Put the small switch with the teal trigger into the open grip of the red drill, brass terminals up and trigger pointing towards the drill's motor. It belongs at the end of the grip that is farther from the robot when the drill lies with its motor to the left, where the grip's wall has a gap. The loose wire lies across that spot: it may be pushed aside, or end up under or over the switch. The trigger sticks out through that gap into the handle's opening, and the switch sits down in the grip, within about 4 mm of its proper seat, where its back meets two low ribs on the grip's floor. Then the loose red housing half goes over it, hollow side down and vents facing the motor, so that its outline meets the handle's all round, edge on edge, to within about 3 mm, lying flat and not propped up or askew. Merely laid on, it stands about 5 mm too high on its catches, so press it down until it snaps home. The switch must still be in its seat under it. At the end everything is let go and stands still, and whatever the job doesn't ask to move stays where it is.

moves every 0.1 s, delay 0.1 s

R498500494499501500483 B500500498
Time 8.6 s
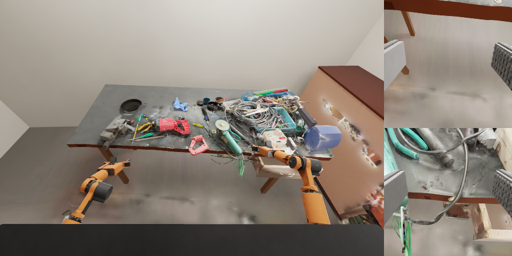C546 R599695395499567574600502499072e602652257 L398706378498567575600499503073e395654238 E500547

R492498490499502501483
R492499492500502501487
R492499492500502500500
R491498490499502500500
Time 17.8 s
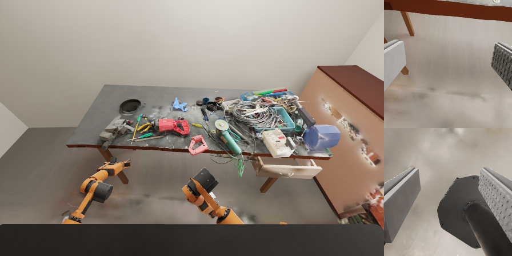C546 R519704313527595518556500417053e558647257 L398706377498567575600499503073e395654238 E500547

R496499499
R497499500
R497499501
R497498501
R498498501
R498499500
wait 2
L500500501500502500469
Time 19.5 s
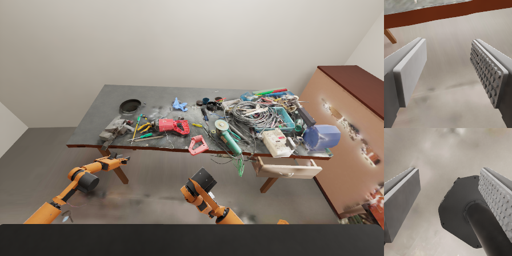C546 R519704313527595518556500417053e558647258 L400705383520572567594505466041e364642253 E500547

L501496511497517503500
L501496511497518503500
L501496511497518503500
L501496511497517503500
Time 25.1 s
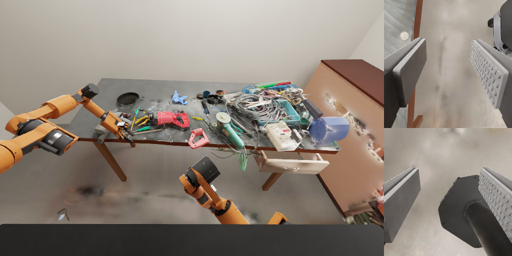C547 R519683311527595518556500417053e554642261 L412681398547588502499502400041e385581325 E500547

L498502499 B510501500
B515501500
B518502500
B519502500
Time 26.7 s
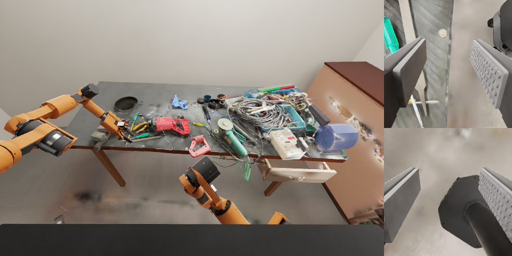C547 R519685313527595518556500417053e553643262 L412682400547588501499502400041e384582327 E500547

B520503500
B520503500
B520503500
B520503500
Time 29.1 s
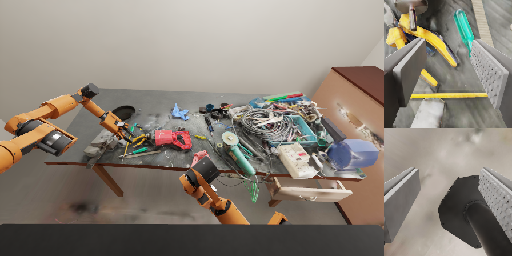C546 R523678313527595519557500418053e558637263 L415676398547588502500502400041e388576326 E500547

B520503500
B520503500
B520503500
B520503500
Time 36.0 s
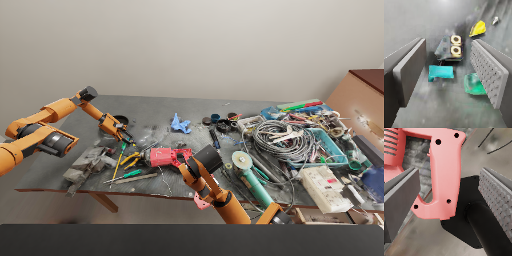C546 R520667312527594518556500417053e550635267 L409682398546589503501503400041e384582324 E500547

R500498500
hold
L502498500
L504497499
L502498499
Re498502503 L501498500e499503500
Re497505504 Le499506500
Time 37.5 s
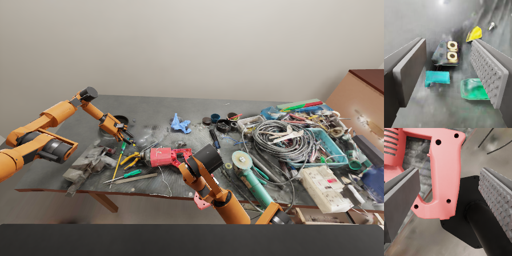C546 R519666312527595519556501417053e550635267 L409683396546589502501502400041e382587321 E500547

R500498500e498500504 L504492503
Re497504505 L500498501
Re497504502 L502498503
R500503500 L500504500e510485509
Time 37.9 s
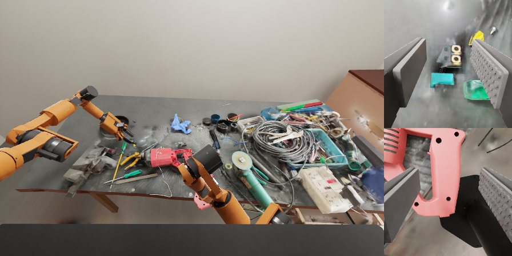C546 R520667312527595518556500417053e550635267 L410682398546589503501503400041e383586322 E500547

L499502498e513478511
R501497499e498500503 L500496499
Re497503505 L498502497
Re497504503
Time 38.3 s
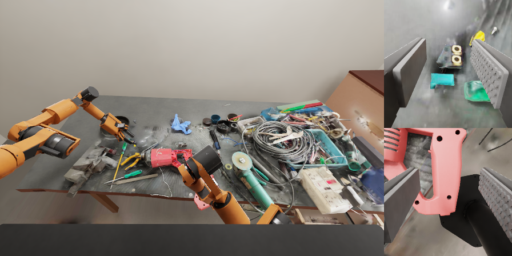C546 R520667311526595518556500417053e551634266 L411681398547588503502503400041e385583323 E500547

Re496504502
Re496504502
Re496504503
Re496504503
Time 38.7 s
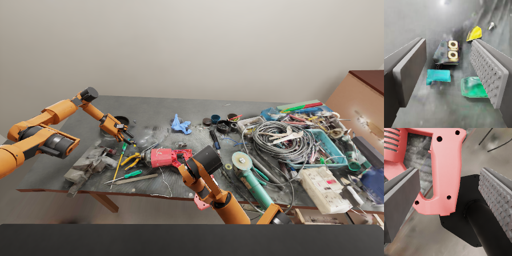C546 R520667311527595518556500417053e551634267 L412680399547588504502503400041e385583323 E500547

L498505497e508487508
L498501498e511479510
R500496500 L501494501
L500499501500500500495
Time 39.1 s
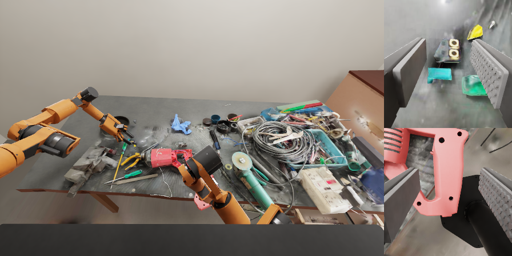C546 R520667312527595519556500417053e551635266 L411682397546589503502502400041e385582324 E500547

L503498503502501500495
L502499502501501500491
L501499502501501500491
L501499501500500500491
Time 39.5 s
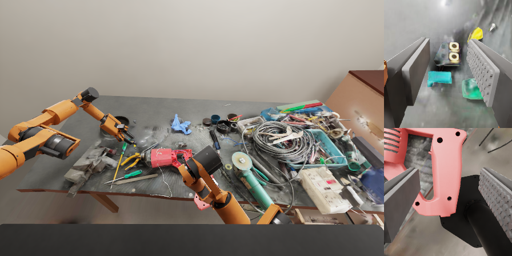C546 R520667312527595518556500417053e551635266 L411682397546589503501502400030e385583323 E500547

L501499501500500500491
L500500500500500500491
L500500500500500500491
L500499500500500500495
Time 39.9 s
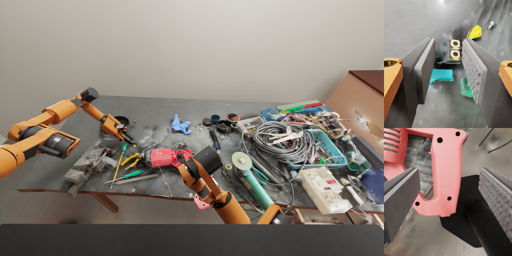C546 R520667312527595518556500417053e551635266 L411682397546589503502502400024e385583323 E500547

L500499500500500500495
L500494500500500500495
L500488500500500500505
L507478497e473532479
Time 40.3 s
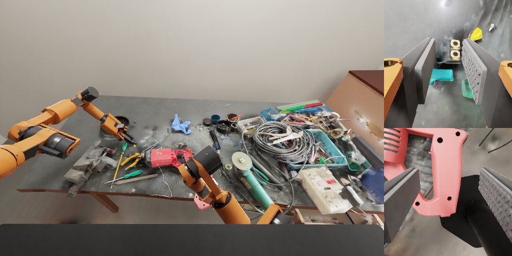C546 R520667312527595518556500417053e551635266 L412678399547588503501503400024e383586321 E500547

L511473491
L521469487500500501500
L530467485501499502500
L536470483501499502500
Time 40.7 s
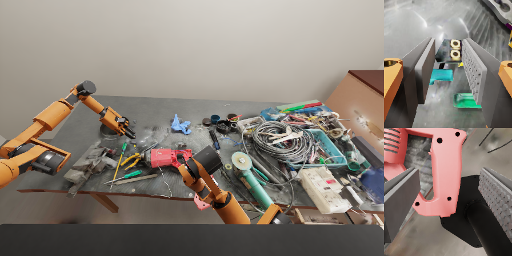C546 R520667312527595518556500417053e551635266 L421665394546589505503503400024e375595315 E500547

L538473482
L528484487
L517494492500500501500
L512497494
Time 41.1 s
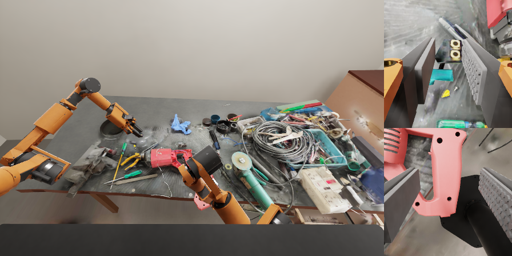C546 R520667312527595518556500417053e551635266 L432658389544590505505503400024e375600312 E500547

L513497495
L513498495
L514497494500499500500
L513497494
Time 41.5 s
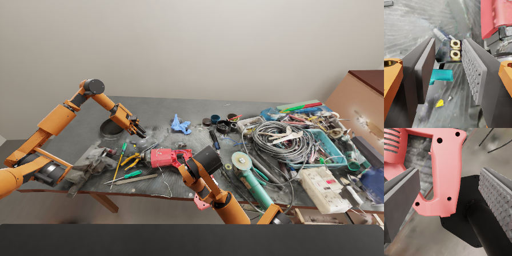C546 R520667312527595518556500417053e551635266 L438656387544590506506503400024e377601312 E500547

L508499496
L509499496
L512500495500500501500
L513500494
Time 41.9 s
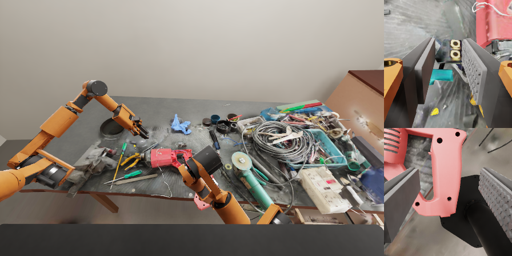C546 R520667312527595518556500417053e551635266 L442656385543590506506503400024e378603312 E500547

L513500494
L513500495500499501500e509508498
L513500494e510508498
L514500494
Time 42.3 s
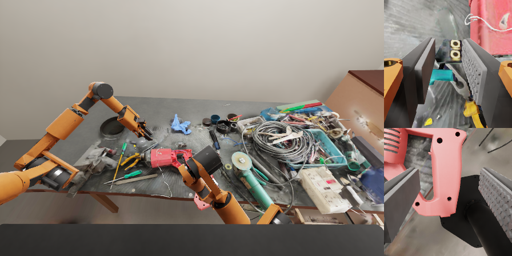C546 R520667312527595518556500417053e551635266 L447656383542590506506503400024e381605312 E500547

L511500495
L512500495
L513500495
L513499495501499500500
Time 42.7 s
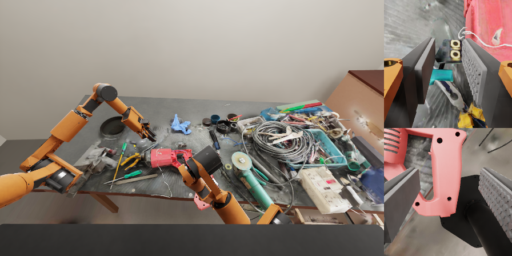C546 R520667312527595518556500417053e551635266 L453656381542590506507503400024e384607311 E500547

L513500494
L513500494
L513500494
L513500495500500501500
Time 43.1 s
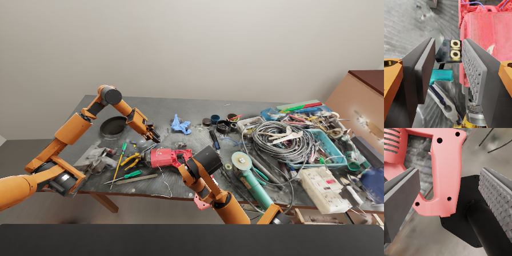C546 R520667312527595518556500417053e551635266 L458656378542590507508504400024e386609311 E500547

L511500495
L511499495
L512500495
L513500494500499501500
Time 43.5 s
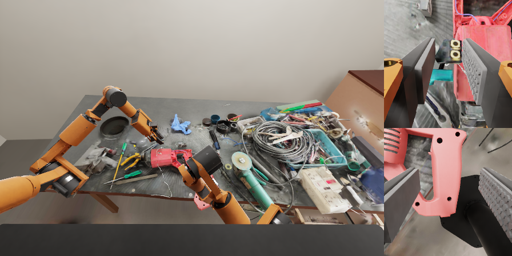C546 R520667312527595518556500417053e551635266 L463656376542591507508504400024e389610311 E500547

L514500494
L514500494
L513500494
L513500494
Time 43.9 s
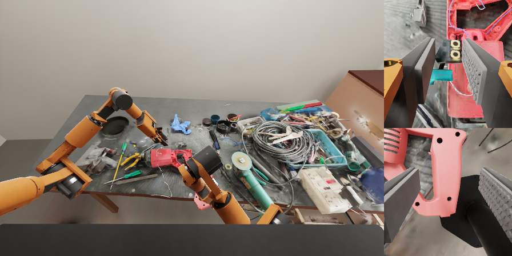C546 R520667312527595518556500417053e551635266 L469656374541591508509504400024e393611311 E500547

L511500495
L511500496
L512501495500499501500
L514501494
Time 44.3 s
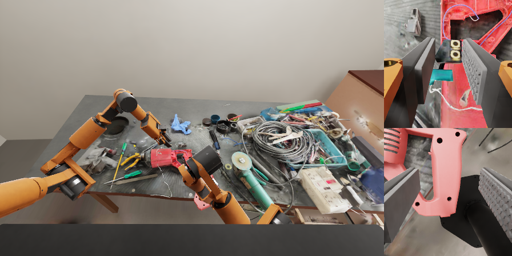C546 R520667312527595518556500417053e551635266 L473656372540591508509504401024e395612311 E500547

L514501495
L513502495
L513502494
L513501494500499500500
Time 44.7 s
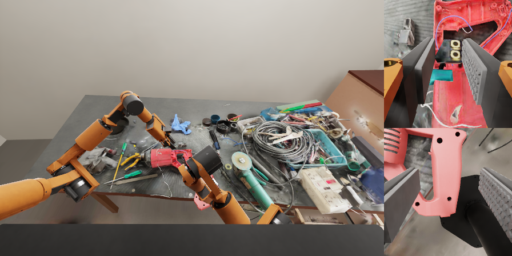C546 R520667312527595518556500417053e551635266 L478657370540591508510504401024e399613311 E500547

L511500495
L510503496
L511504496
L511504496500500501500
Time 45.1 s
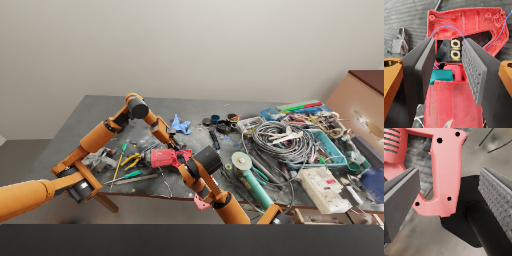C546 R520667312527595518556500417053e551635266 L484658368540592508510504401024e402614310 E500547

L509504497
L509504497
L508503497
L507503498
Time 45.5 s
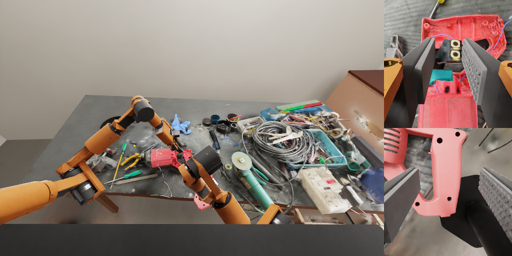C546 R520667312527595518556500417053e551635266 L487660366539592508510505401024e405614310 E500547

L506503498
L504502498
L503502500
L503503501500499500500
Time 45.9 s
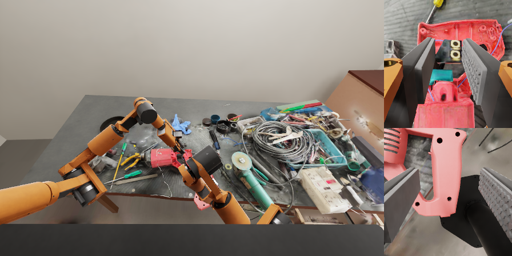C546 R520667312527595518556500417053e551635266 L489661366539592508510504401024e407615309 E500547

L503504500
L503504500
L502503500
L502503501
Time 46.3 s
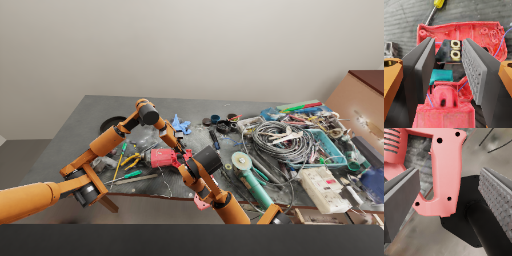C546 R520667312527595518556500417053e551635266 L490662366539592508511504401024e407615309 E500547

L503503501
L503503500
L502503500
L501502500
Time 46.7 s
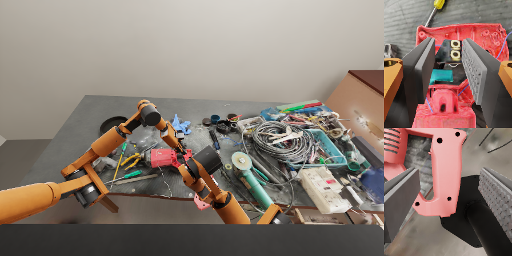C546 R520667312527595518556500417053e551635266 L491664366539592508511504401024e408616309 E500547

L501502501
L502503501
L502504501
L501503501
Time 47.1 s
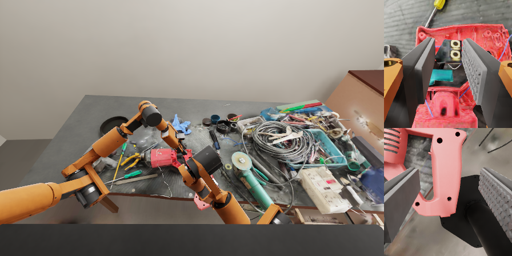C546 R520667312527595518556500417053e551635266 L492665367539592508512504401024e409616309 E500547

hold
hold
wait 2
L501502500
L502504501
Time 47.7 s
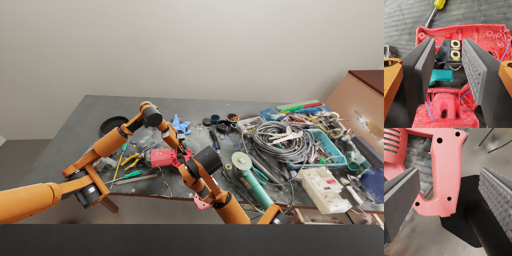C546 R520667312527595518556500417053e551635266 L492666367539592508511504401024e409616309 E500547

L502505502500501501500
L501505502
L502504501
L502503501
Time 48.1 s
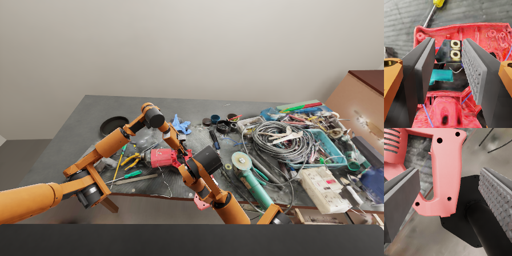C546 R520667312527595518556500417053e551635266 L493668367538592508511504401024e410616309 E500547

L502503501
L501504501
L501504501
L501503501e496497503
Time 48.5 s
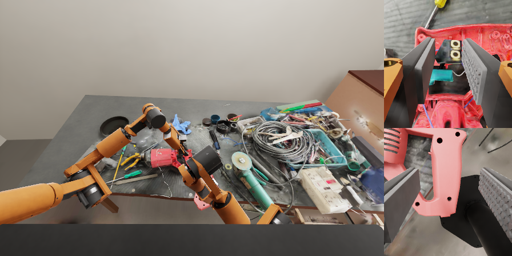C546 R520667312527595518556500417053e551635266 L493669368538592508511504401024e410616309 E500547

L502503501e496497503
L501503502
L501503502
L501503502
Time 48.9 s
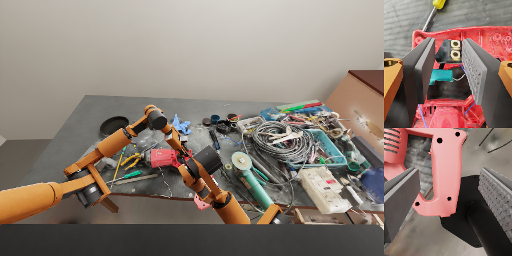C546 R520667312527595518556500417053e551635266 L494671368538592508510504401024e410615309 E500547

L501502501
hold
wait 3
L500501501
L500503502
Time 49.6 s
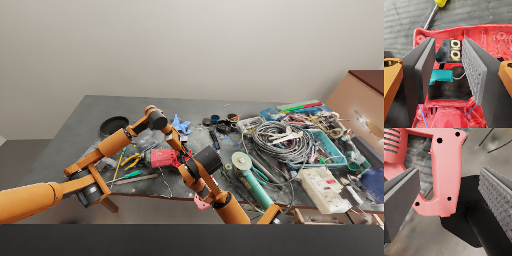C546 R520667312527595518556500417053e551635266 L494672369538592508511504401024e410615309 E500547

L501503502
L501502502
L500502501
L500503500
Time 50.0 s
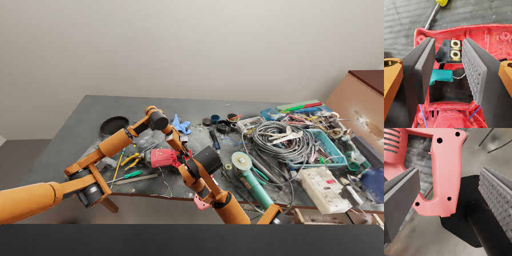C546 R520667312527595518556500417053e551635266 L495673369538592508510504401024e411615309 E500547

L500504500
L500504501
L500504500
L500504500
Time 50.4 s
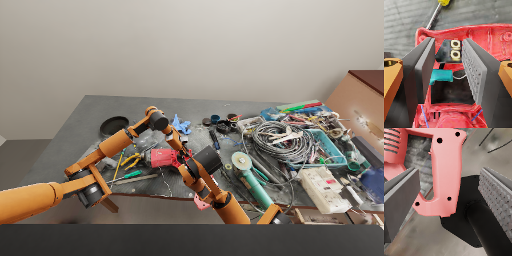C546 R520667312527595518556500417053e551635266 L495674370538592508511504401024e411615309 E500547

L502503500
L503502500
L500500500
L500500500
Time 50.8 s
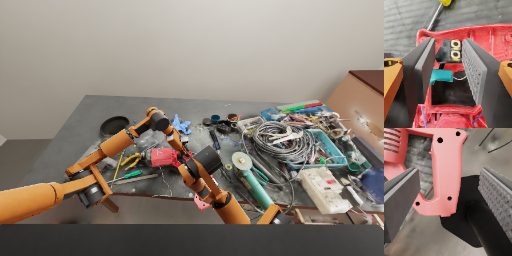C546 R520667312527595518556500417053e551635266 L495675370538592509511505401024e411615309 E500547

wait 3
L500499500
L500497500
L500496500
L500497500
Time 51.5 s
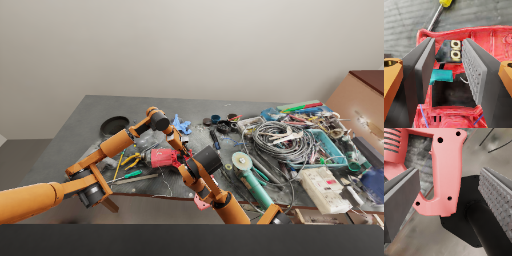C546 R520667312527595518556500417053e551635266 L495675370538592508511504401024e411615309 E500547

L498499499
L497499499
L498500499
L499502500
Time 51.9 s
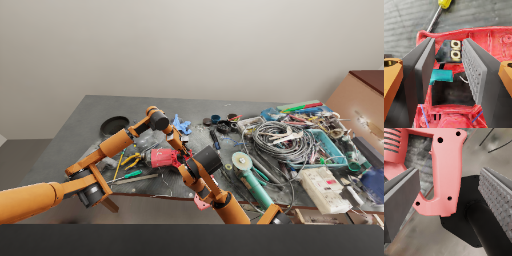C546 R520667312527595518556500417053e551635266 L496674370538592509510505401024e411615309 E500547

L500504500
L501504500
L501504500
L501504500
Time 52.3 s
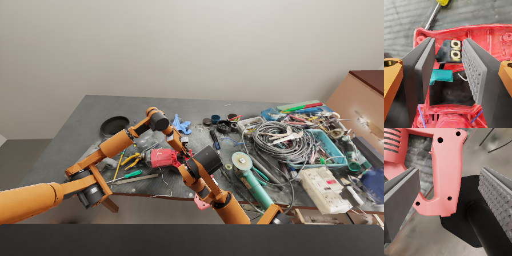C546 R520667312527595518556500417053e551635266 L495675370538592508511504401024e411616309 E500547

L501504500
L500503500e496498501
L502502500e498498502
L503501500
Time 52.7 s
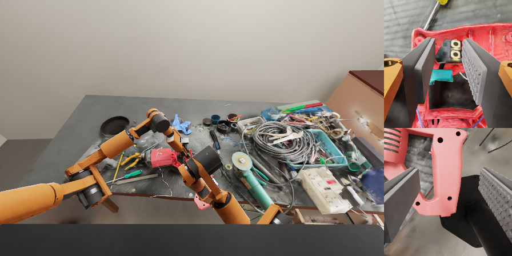C546 R520667312527595518556500417053e551635266 L496676370538592508510505401024e411616309 E500547

L504501500
L502501500
L501503500
L500504500
